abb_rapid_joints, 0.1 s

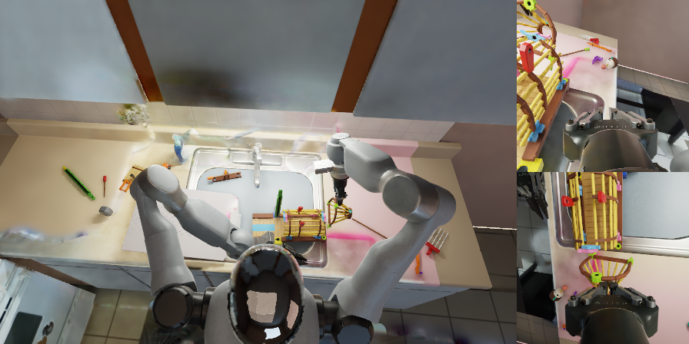R joints -106 -72 49 92 58 -19 -70, 431 -280 163, -19 -19 -96, 98 4 -20, 5. L joints 147 64 -72 -127 -94 -10 -10, 227 -160 59, 0 -84 -54, -97 -13 22, 13. Camera -95 11 1228, 52 3 -85, 6 -100 1
T_ROB_R: MoveAbsJ [-106.0,-72.3,48.7,92.0,58.4,-19.3,-69.8], vmax, fine, tool0;
T_ROB_R: g_MoveTo 4.9;
T_ROB_L: MoveAbsJ [146.7,64.3,-72.5,-127.4,-94.2,-10.2,-10.4], vmax, fine, tool0;
T_ROB_L: g_MoveTo 13.2;

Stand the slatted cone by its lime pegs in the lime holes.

T_ROB_R: MoveAbsJ [-106.7,-74.4,49.2,92.3,57.8,-18.7,-71.8], vmax, fine, tool0;
T_ROB_R: g_MoveTo 0.0;
T_ROB_L: g_MoveTo 14.0;
